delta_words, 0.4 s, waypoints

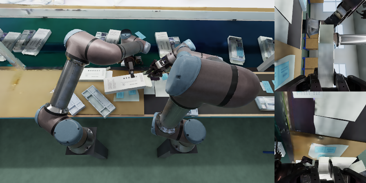R 96 797 577, -69 71 -13, 18 0 -98, 26. L -13 808 554, 18 0 -98, -1 -100 0, 33. Camera 930, 2 87 49, 100 -2 0

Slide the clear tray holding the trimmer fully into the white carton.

R right 106 down 2 near 59 cw 4 tipright 13 open 39 L right 0 tipleft 1 close 33
